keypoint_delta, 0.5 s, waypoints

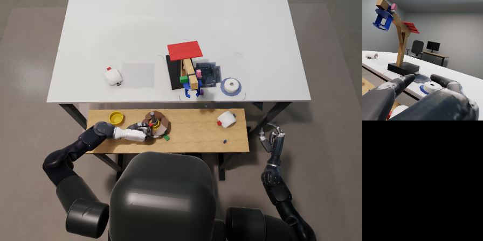R 355 939 354, -58 -15 80, 81 -22 54, 22, tips -1 91 168, 6 137 173, -6 102 117, -26 105 118, -44 107 116. L -145 1080 406, 65 33 68, 67 16 -72, 0, tips -6 92 178, -5 119 179, 9 98 122, 27 101 123, 45 104 119. Camera 1085, 0 93 37, 100 0 0

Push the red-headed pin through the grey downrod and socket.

R500500500496501498504499502t500500500i500500500r500500500l500500500 L498502498500501500500501500
